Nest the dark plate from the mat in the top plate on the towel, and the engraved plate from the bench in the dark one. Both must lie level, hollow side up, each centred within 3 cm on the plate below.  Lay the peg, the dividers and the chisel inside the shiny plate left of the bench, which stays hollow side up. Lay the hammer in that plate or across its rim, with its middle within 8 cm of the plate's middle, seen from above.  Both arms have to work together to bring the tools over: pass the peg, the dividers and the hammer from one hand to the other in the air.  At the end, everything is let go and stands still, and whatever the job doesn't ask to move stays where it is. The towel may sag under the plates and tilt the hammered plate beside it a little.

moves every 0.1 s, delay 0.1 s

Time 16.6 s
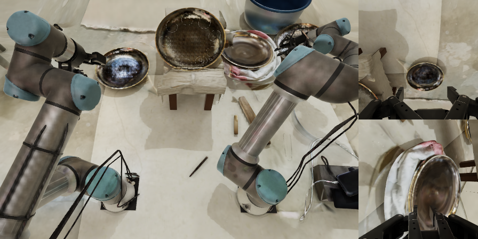C560 R635712478449577537438437546028 L417647392504587550400503503087

hold
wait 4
R492497498501499500500
R472486494503494502500
R443470486507488506500
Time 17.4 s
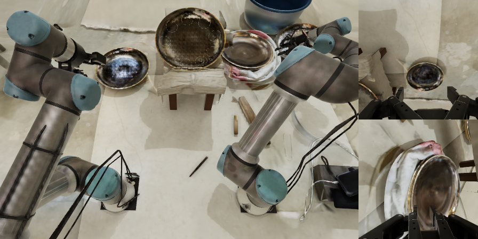C560 R634711478449577537437437545028 L417647392504587550400503503087

R409451476512481509500
R380434465517475513500
R399444469514480511500
R385436461517478513500
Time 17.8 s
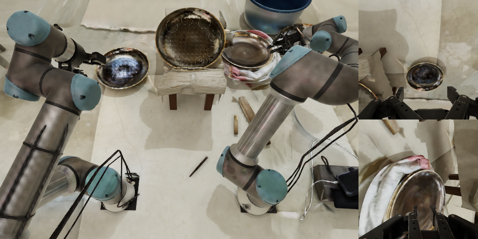C560 R617701473439571536436429531028 L417647392504587550400503503087

R415453469513484510500
R400444460516482512500
R389437451520481514500
R409449459516485511500
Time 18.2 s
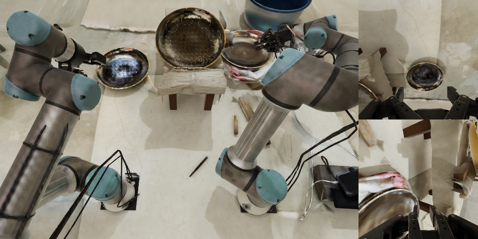C560 R593687463427560533441421512028 L417647392504587550400503503087

R404446453518485512500
R409449452518487512500
R415453453518489512500
R431462461515492510500
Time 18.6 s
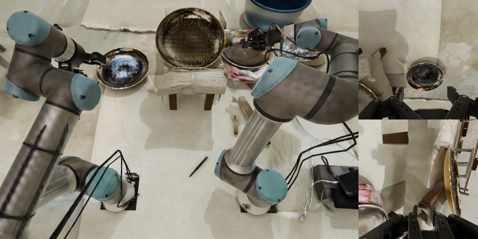C560 R570674451417547531449414492028 L417647392504587550400503503087

R453474473510495507500
R472485483506497504500
R485492491503498502500
R493497495
